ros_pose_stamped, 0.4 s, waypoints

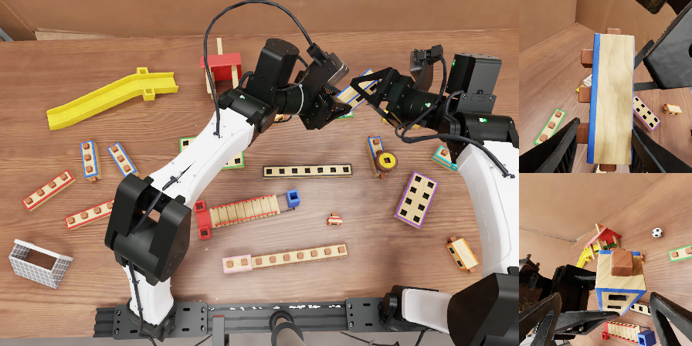R 400 -176 270, 58 66 -48, 3 -60 -80, 79. L 404 -135 234, 18 -89 -42, -91 -31 27, 43. Camera 27 32 872, 34 0 -94, -2 -100 -1
right_pose: {position: {x: 0.3998, y: -0.1757, z: 0.2701}, orientation: {x: -0.850, y: 0.125, z: -0.280, w: 0.428}}
right_gripper: {position: 0.0788}
left_pose: {position: {x: 0.4037, y: -0.1346, z: 0.2345}, orientation: {x: 0.725, y: -0.429, z: 0.361, w: 0.399}}
left_gripper: {position: 0.0427}

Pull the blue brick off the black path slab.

right_pose: {position: {x: 0.4036, y: -0.1773, z: 0.2623}, orientation: {x: -0.851, y: 0.141, z: -0.281, w: 0.420}}
right_gripper: {position: 0.0783}
left_gripper: {position: 0.0000}
